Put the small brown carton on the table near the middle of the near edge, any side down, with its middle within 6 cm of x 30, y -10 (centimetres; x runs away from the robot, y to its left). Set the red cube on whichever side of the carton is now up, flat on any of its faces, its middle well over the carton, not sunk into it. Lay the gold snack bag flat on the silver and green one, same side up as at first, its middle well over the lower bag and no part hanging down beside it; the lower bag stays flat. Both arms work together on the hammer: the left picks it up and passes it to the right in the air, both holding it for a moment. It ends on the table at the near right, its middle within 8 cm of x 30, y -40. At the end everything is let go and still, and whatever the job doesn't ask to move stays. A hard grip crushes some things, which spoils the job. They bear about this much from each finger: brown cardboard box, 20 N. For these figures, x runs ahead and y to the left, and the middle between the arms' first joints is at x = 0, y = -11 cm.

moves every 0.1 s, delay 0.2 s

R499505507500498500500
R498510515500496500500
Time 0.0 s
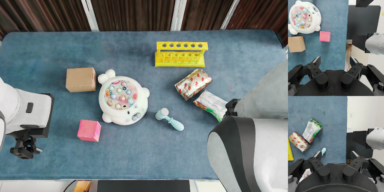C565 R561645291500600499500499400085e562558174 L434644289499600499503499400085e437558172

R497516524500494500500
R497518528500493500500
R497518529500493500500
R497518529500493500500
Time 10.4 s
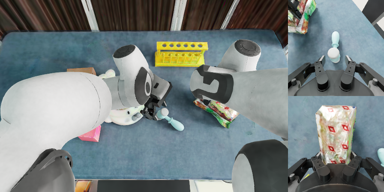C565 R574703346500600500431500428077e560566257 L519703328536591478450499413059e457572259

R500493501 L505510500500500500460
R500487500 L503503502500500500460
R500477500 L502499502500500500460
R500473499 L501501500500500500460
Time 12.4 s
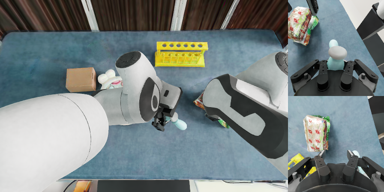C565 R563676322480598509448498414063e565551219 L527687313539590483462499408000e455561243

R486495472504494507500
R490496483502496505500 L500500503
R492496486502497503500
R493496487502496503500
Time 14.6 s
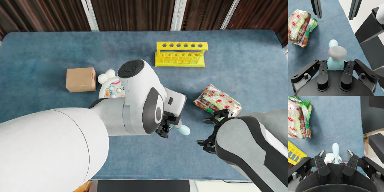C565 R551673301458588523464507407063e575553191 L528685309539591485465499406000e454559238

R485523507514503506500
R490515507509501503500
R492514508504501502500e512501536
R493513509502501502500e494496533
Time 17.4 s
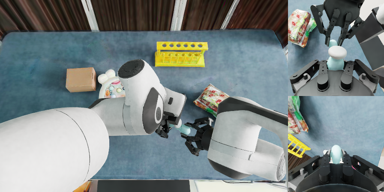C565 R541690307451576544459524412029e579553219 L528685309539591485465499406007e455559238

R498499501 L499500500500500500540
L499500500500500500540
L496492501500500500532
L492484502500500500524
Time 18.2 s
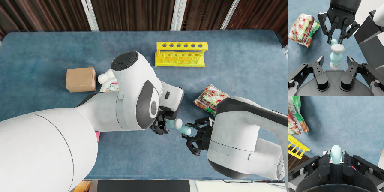C565 R543690306453578541460523411029e579553219 L525676311540590485465500406068e452556234

R524503483491495491490 L483476508500502501494
R518501486493496493490 L486481507
R522502484492496491490 L483493511501504501500
R527503482490495488490 L479505516502507502500
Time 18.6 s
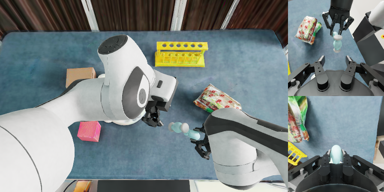C565 R551691302460586532467519408029e581553214 L519665313539591485464501407061e448554229

R531504479488495487490 L472509523502509503500
R531503480488495488490 L472507524502509503500
R530507481489495488490 L475509522503509502500
R529511482489495488490 L475510522503510502500
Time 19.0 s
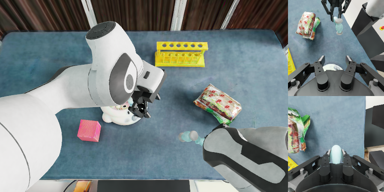C565 R561693296471594520475513404029e574551208 L510666319536592485456502410061e447554230

R523520487492496490490 L474510522503510503500
R519525490494497492490 L475509523503509503500
R510528495497499495490 L475509522503509502500
R505527498499499497490 L474509522502509502500
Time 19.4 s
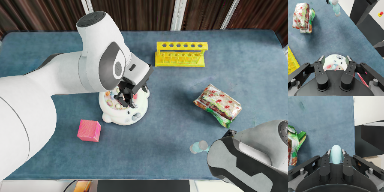C565 R573699288487599504484501401029e568551212 L498669329529594485442505419061e446557237

R501523502 L474509523502509503500
R501522502 L475509523503510503500
R500512502500500500540 L475510522503510503500
R500503502500500500540 L474510522502509502500
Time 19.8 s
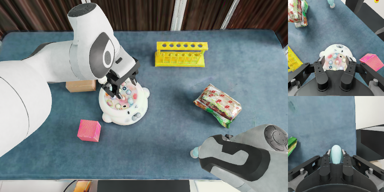C565 R575709287491600501485500401029e565552227 L488672337525596485433506426061e445559243

R500499499500500500540 L474509523502509502500
R501499499500500500540 L475509523503509502500
R500489500500500500540 L475509522503509503500
R500480500500500500531 L475510522503509503500
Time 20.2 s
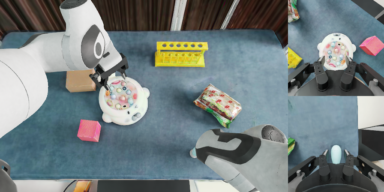C565 R575712288491600501484500401049e563553231 L475676348519597486422506438061e444563250

R499468498501500501522 L476509522503509502500
R500465497500500501514 L477509520502508502500
R501473498500500500506 L484506514502506502500
R499474500 L487506513502506502500
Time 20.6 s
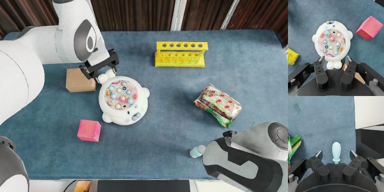C565 R575703288490599502484500401082e568551219 L464679356514598489414506449061e443566255

R497471500 L485506514502506501500
R497466499 L482507516502506501500
R488472501500500501500 L478509519502507502500
R477482504499499502500 L478509521503509503500
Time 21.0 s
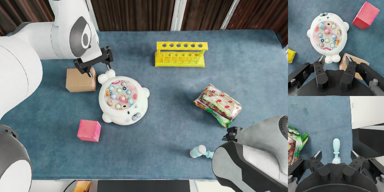C565 R574693288490599502485500401084e569551204 L459681361511599490410505456061e442568258

R466492508500499502500e496500498 L475510523503509503500
R465496508501500503500e496499503 L473511523503509502500
R466500506 L474510523503509502500
R467500507500500503500 L475509523503509502500
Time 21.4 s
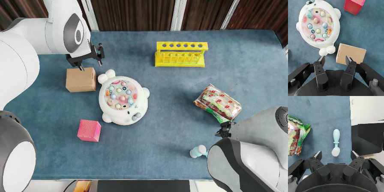C565 R564684290487599502486500401084e569552194 L447684370506600494405503469061e439574264

R466500509500499503500 L475509523503509503500
R466500509501499503500 L475510524503509502500
R466500508501500502500 L479509520502508502500
R465500507501500503500 L482508517502507502500
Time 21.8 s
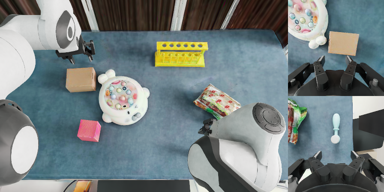C565 R550684292482598502486500401084e568551198 L436687379502600498402501482061e436579269

R466499509500499503500 L492504508501504501500
R467500509500499503500 L499502502
R466500509501500503500 L501501499
R466500508501500503500
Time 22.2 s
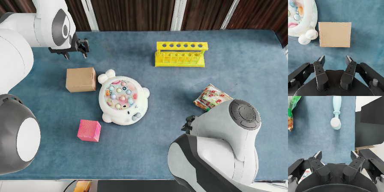C565 R535683294478598502488499401084e567551203 L430689384499600500401499490061e434583273

R466500508501500503500
R466499509501500503500
R466500509501499503500
R466500508
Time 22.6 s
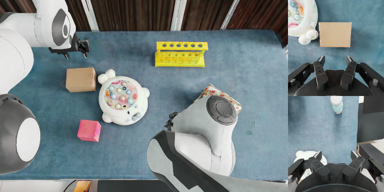C565 R520683297474596503488500401084e564550209 L430689384499600500401499490061e434583272

R465500509500500502500
R465500509500500503500
R466500508501499504500
R467499509501499503500
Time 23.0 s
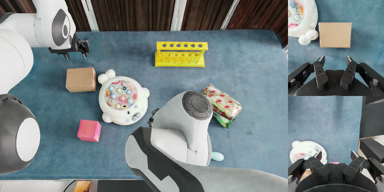C565 R506683300471596503489499401084e559551216 L430690384500600500401500490061e434583272

R466499508501500503500
R466500509501500503500
R466501509501499503500
R466500509501499503500
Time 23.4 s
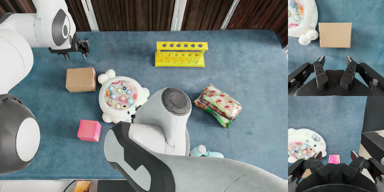C565 R491683302466594503490500401084e553552221 L430690384500600500401500490061e434583272

R465499509500500503500
R466499508500500503500
R466501509501499503500
R468502509
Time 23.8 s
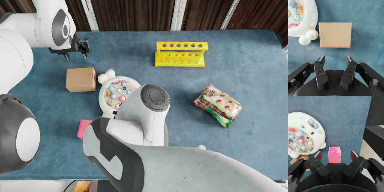C565 R478683304462593503491500400084e548553226 L430690384500600500401500490061e434583272

R480502505
R486505504500500501500
R488507504
R484509505
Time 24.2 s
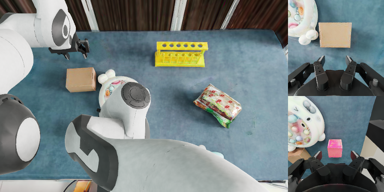C565 R465684307460591503492500400084e541556232 L430690384500600500401500490061e434583272

R486507504
R493502502
R495502502
R495505502
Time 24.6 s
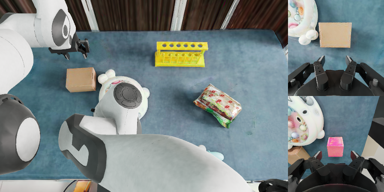C565 R460687308459591503492499400084e537558235 L430690384500600500401500490061e434583272

R494506503
R495505502
R495504502
R494505502
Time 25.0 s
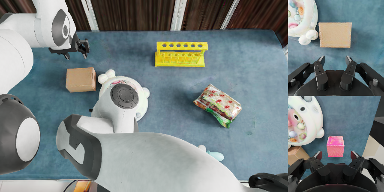C565 R458689308459591503492499400084e535560236 L430690384500600500401500490061e434583272

R496503502
hold
hold
hold
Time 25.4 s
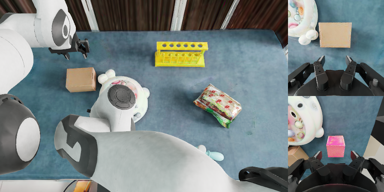C565 R457691308459591503492499400084e534561238 L430690384500600500401500490061e434583272

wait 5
R497506500
R494512501
R489521503
R486525505
R486525504
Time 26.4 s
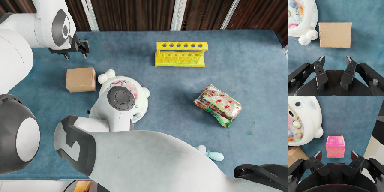C565 R455693308459591503492500400084e532562239 L430690384500600500401500490061e434583272

R487524504
R489519503
R491516503
R495508502501500501460
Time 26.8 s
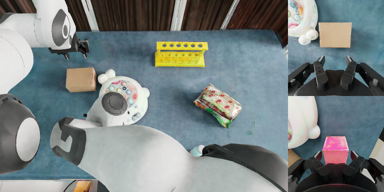C565 R450703309459591503492500400084e526568245 L430690384500600500401500490061e434583272

R498502502500500501460
R499500501500501501460
R499500500500500500460
R499501500500500500460
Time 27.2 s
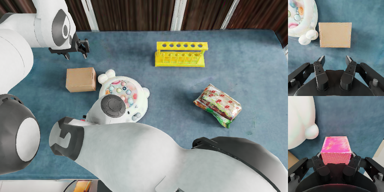C565 R449706310458591503492500400068e524570248 L430690384500600500401500490061e434583272

R499501500500500500460
R500492500500500500460
R500483500500500500460
R504471499 L500508500
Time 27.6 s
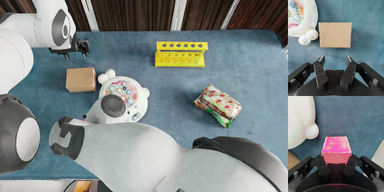C565 R449706310458591504492500400058e525570247 L430690384500600500401500490061e434583273

R509467497 L500515499
R509474497 L500516499
R515479495 L500520499
R521481494 L500524499
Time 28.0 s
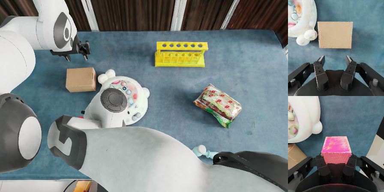C565 R450694309457590504492500400058e530564241 L430694384500600500401500490061e434585274

R530483492 L500532499
R532486492 L500532500
R533496491 L500520495
R532499491 L500512490
